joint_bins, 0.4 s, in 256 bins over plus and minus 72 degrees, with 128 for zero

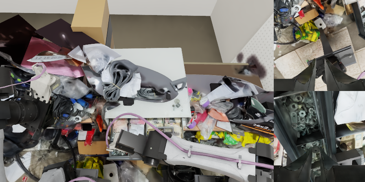R joints 75 101 75 -52 11 -11, 125 0 1238, 24 14 -96, 97 -11 23, 12. L joints 16 61 84 -91 18 34, 160 322 1423, 43 -20 -88, -38 -93 3, 14. Camera -8 46 1953, 47 2 -88, 5 -100 1

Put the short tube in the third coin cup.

128 129 129 128 128 128 69 128 128 128 128 128 128 39
